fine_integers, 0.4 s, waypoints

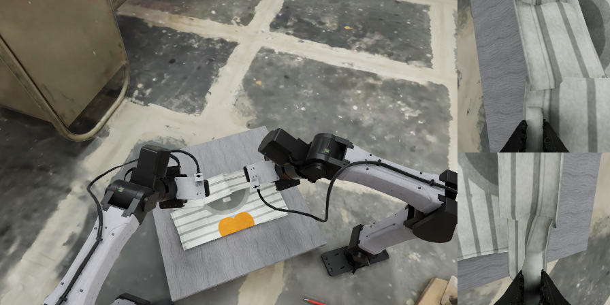R 244 -113 233, 49 14 -86, 87 4 50, 11. L 265 119 227, 39 -49 -78, -85 13 -50, 12. Camera -118 107 939, 53 -15 -83, -27 -96 0
24445,-11252,23323,18967,20439,6495,1147,26512,11937,22652,-17818,23532,-10284,1163

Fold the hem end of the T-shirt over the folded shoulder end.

20677,-11447,22933,18076,18082,8715,0,22636,11848,22501,-16350,21704,-12547,0
